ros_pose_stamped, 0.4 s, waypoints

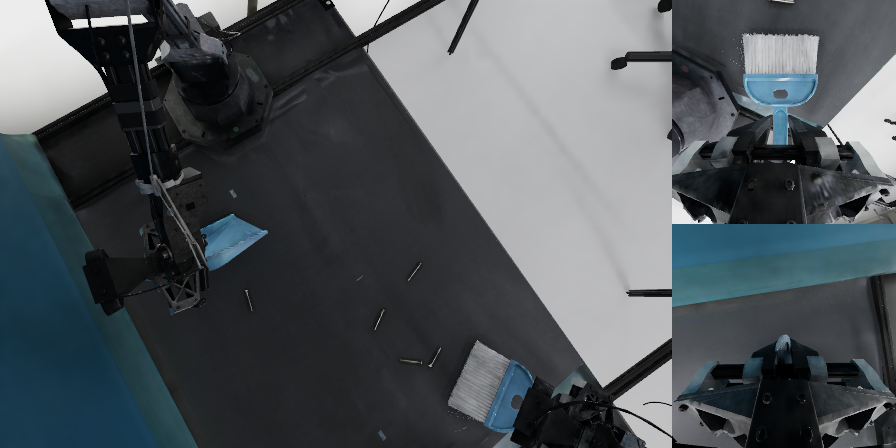R 254 -187 72, 50 -12 -86, -15 -99 6, 2. L -177 357 97, 3 -5 -100, -87 -50 0, 24. Camera 11 9 792, -10 -15 -98, -85 53 0
right_pose: {position: {x: 0.2538, y: -0.1871, z: 0.0719}, orientation: {x: 0.962, y: -0.064, z: 0.262, w: 0.047}}
right_gripper: {position: 0.0023}
left_pose: {position: {x: -0.1773, y: 0.3572, z: 0.0968}, orientation: {x: 0.866, y: -0.499, z: 0.024, w: 0.013}}
left_gripper: {position: 0.0244}

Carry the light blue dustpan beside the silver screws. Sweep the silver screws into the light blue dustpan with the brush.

right_pose: {position: {x: 0.2861, y: -0.1709, z: 0.0799}, orientation: {x: 0.944, y: -0.175, z: 0.273, w: 0.058}}
right_gripper: {position: 0.0000}
left_pose: {position: {x: -0.1774, y: 0.3564, z: 0.0972}, orientation: {x: 0.868, y: -0.496, z: 0.024, w: 0.013}}
left_gripper: {position: 0.0000}
